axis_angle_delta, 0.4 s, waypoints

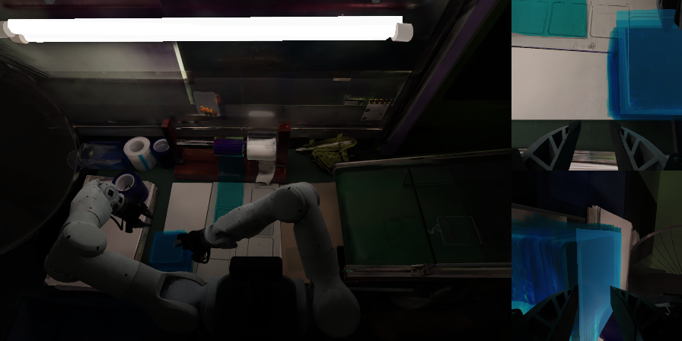R 234 315 192, -4 82 -58, -2 58 82, 29. L 323 449 201, 0 -37 -93, -100 0 0, 29. Camera -100 -18 1278, 53 3 -85, 3 -100 -2

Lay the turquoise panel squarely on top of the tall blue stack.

right position: 0.1 -1.0 -0.2; rotation: -0.99 -0.10 -0.06 6.4; gripper: 3.0
left position: 0.0 0.0 0.0; gripper: 3.0
